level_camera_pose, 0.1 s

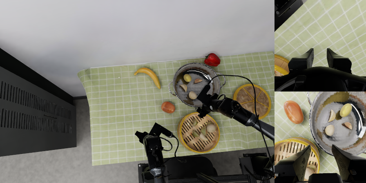R 346 944 180, -14 97 22, 62 -9 78, 60. L 57 928 1, -1 100 8, -85 -6 52, 29. Camera 1058, 0 97 26, 100 0 0
R586736295486597522562491578060 L514732250499600508415494552029

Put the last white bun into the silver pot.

R593737276495596526532477592060 L514732250498600509415494552030
